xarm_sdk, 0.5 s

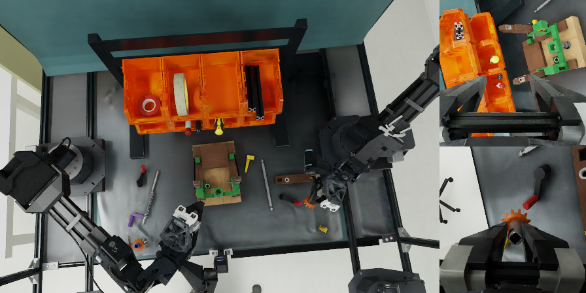R -172 -299 101, -41 42 -81, 82 -23 -53, 15. L -192 41 320, 59 -52 -62, -60 23 -77, 55. Camera -198 -10 1043, 22 -1 -98, -8 -100 0
right.set_servo_cartesian([-171.9, -299.5, 101.3, -146.8, -14.5, 65.3])
right.set_gripper_position(225)
left.set_servo_cartesian([-192.5, 41.2, 320.0, -128.8, -10.0, -123.2])
left.set_gripper_position(823)

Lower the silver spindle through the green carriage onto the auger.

right.set_servo_cartesian([-191.5, -205.9, 170.2, -124.3, 4.3, 32.9])
right.set_gripper_position(0)
left.set_servo_cartesian([-201.2, 55.0, 326.8, -111.7, 17.8, -145.3])
left.set_gripper_position(834)
